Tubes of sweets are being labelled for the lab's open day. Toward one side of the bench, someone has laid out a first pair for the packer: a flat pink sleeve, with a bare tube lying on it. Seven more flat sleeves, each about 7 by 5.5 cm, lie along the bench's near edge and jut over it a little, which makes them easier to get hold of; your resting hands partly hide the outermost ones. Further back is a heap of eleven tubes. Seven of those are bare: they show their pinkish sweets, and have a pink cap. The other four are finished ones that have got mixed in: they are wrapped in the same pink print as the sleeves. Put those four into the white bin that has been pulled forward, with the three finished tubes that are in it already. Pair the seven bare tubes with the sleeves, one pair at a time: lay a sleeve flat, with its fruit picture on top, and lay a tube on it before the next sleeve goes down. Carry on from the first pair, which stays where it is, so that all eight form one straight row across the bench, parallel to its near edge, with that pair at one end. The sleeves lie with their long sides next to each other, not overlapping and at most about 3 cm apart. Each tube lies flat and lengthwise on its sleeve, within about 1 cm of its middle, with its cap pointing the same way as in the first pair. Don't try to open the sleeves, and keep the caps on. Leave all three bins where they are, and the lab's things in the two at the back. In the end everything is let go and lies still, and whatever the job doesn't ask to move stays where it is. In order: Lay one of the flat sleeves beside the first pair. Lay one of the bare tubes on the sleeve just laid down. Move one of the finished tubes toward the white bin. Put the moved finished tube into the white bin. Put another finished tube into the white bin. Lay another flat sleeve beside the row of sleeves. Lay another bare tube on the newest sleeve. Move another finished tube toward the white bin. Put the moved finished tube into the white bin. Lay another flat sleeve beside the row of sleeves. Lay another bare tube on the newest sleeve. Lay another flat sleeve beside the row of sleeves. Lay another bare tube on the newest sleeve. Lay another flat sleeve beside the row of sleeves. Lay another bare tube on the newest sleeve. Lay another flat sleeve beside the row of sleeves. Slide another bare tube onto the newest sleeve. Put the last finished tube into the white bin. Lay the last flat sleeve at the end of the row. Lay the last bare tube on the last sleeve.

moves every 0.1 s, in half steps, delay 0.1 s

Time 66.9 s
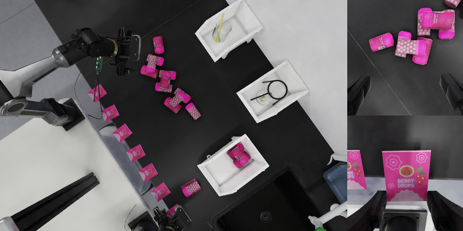C586 R497725161500600501562500421052 L465703320534593514489519402093

R515452633496510511500 L543536499480522515500
R515476649495510513500 L520500485487510506500
R515482655496510511500 L506472478491506500500
R512518632495508509500 L500458474492504497500
R507550606497508508500 L497454473494502496500
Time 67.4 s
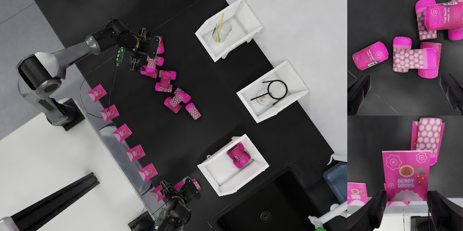C586 R502719191493600495559500419052 L473716325525597503476509403093

R500566561498506505500 L497456473494502496500
R501564532 L495456474494502496500
R498542516 L497460477
R496526506 L497472484
R495508504 L498486490
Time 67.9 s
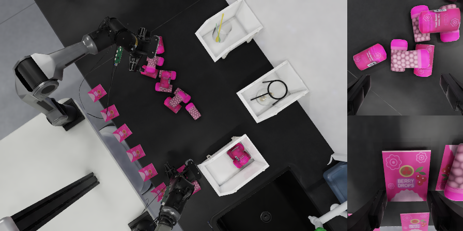C586 R503732198491599493557499418052 L473712322526597501475507403093

R493496505 L498496495
R493490505
R493488505
R495488502
R495488502
R495488504
R495490502
